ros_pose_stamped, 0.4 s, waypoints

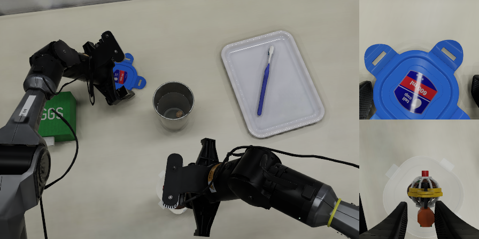R 190 -11 177, 8 40 -91, 97 -23 -2, 27. L 507 111 21, 17 -47 -86, -94 -34 0, 99. Camera 90 17 914, 31 -4 -95, -13 -99 0
right_pose: {position: {x: 0.1903, y: -0.0106, z: 0.1770}, orientation: {x: -0.768, y: -0.606, z: -0.157, w: 0.135}}
right_gripper: {position: 0.0266}
left_pose: {position: {x: 0.5068, y: 0.1109, z: 0.0213}, orientation: {x: 0.791, y: -0.555, z: 0.211, w: 0.151}}
left_gripper: {position: 0.0987}

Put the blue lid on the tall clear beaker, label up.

right_pose: {position: {x: 0.1752, y: -0.0490, z: 0.2270}, orientation: {x: -0.790, y: -0.554, z: -0.236, w: 0.111}}
right_gripper: {position: 0.0498}
left_pose: {position: {x: 0.5115, y: 0.1108, z: 0.0158}, orientation: {x: 0.793, y: -0.551, z: 0.219, w: 0.143}}
left_gripper: {position: 0.0994}
